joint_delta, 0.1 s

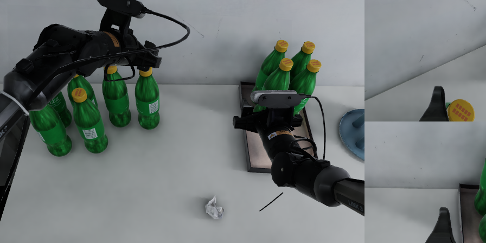R joints 17 91 -36 25 -31 -15, 420 -223 173, 93 4 -37, 4 -100 -2, 55. L joints -27 107 -101 0 37 -1, 478 36 280, 68 -38 -63, -48 -88 1, 52. Camera 2 -8 721, 56 -6 -83, -4 -100 5

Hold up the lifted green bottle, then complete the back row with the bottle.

R457513498545385474499 L501442550502575500501
